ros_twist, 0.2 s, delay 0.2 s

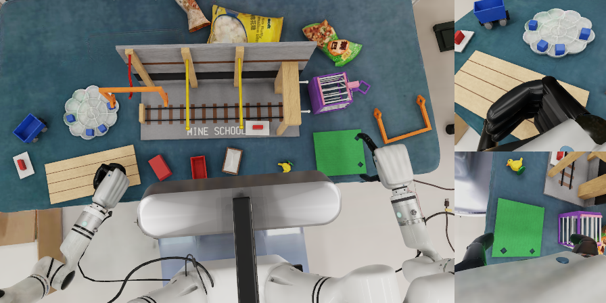R 292 -376 149, 34 39 -85, 91 8 40, 105, tips -2 71 141, -9 166 143, -18 70 92, -34 75 80, -51 77 69. L 334 354 62, 56 44 -70, 54 -84 -9, 37, tips -1 95 122, 17 129 147, 20 69 88, 37 74 78, 53 78 69. Camera 193 3 1127, 15 -1 -99, -10 -100 0

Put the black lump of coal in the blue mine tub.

right_twist: {linear: {x: 0.000, y: 0.000, z: 0.000}, angular: {x: 0.00, y: 0.00, z: 0.00}}
right_gripper: {position: 0.105}
right_thumb: {thumb_x: 0.000, thumb_y: 0.000, thumb_z: 0.000}
right_index: {index_x: 0.000, index_y: 0.000, index_z: 0.000}
right_middle: {middle_x: 0.000, middle_y: 0.000, middle_z: 0.000}
right_ring: {ring_x: 0.000, ring_y: 0.000, ring_z: 0.000}
right_little: {little_x: 0.000, little_y: 0.000, little_z: 0.000}
left_twist: {linear: {x: 0.003, y: 0.003, z: 0.003}, angular: {x: 0.00, y: 0.00, z: 0.00}}
left_gripper: {position: 0.000}
left_thumb: {thumb_x: 0.000, thumb_y: 0.000, thumb_z: 0.000}
left_index: {index_x: 0.000, index_y: 0.000, index_z: 0.000}
left_middle: {middle_x: 0.000, middle_y: 0.000, middle_z: 0.000}
left_ring: {ring_x: 0.000, ring_y: 0.000, ring_z: 0.000}
left_little: {little_x: 0.000, little_y: 0.000, little_z: 0.000}
